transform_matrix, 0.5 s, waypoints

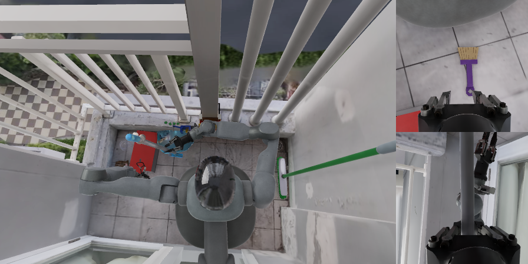R 235 310 506, -46 88 -10, -88 -47 -9, 23. L 56 467 199, -11 -20 -97, -95 30 5, 40. Camera -11 6 1834, 26 7 -96, 4 -100 -7
right matrix: 0.126 -0.879 -0.460 0.235 -0.048 -0.469 0.882 0.310 -0.991 -0.089 -0.102 0.506; gripper: 0.023
left matrix: -0.277 -0.954 -0.113 0.056 -0.933 0.295 -0.205 0.467 0.229 0.049 -0.972 0.199; gripper: 0.040

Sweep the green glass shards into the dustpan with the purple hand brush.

right matrix: 0.124 -0.879 -0.460 0.235 -0.050 -0.469 0.882 0.310 -0.991 -0.086 -0.102 0.506; gripper: 0.000
left matrix: -0.264 -0.958 -0.113 0.032 -0.922 0.285 -0.261 0.470 0.283 0.036 -0.959 0.146; gripper: 0.039
